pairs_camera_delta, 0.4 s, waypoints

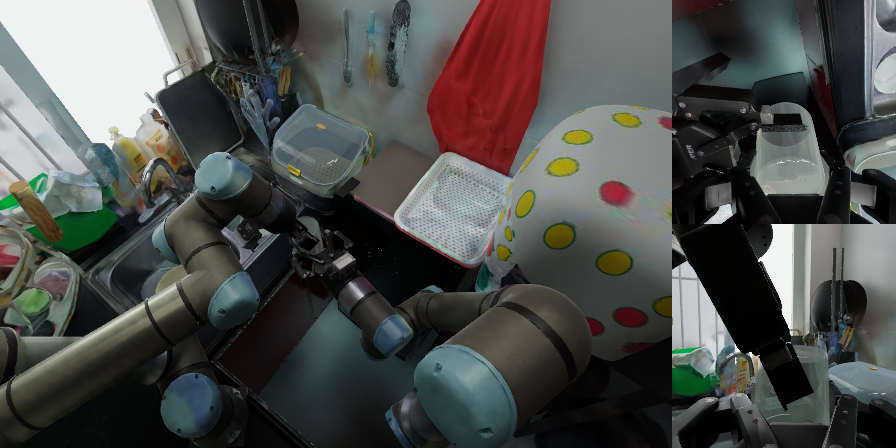R -72 27 861, -60 -64 47, 80 -51 33, 66. L -69 19 840, 36 30 89, -61 -65 46, 63. Camera 1229, -3 -57 -82

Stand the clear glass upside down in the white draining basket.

R: position x=+0 y=+0 z=+0 grip=+21 | L: position x=+1 y=+1 z=-1 rotation rx=-0.1 ry=+0.1 rz=+0.0 grip=-40
